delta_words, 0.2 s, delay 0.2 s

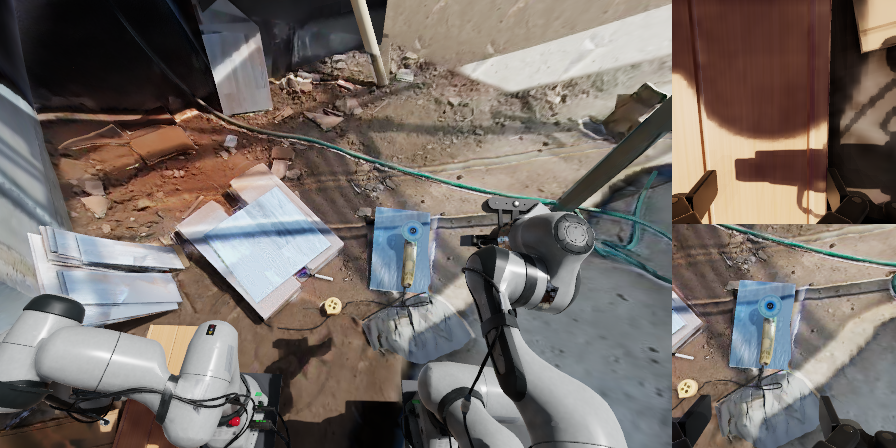R 403 780 466, 1 88 48, 100 1 -5, 89. L -666 1397 239, 21 98 0, -98 21 1, 90. Camera 1418, 2 83 56, 100 -2 0

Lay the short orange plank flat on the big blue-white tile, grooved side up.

L right 31 down 14 near 8 tipaway 0
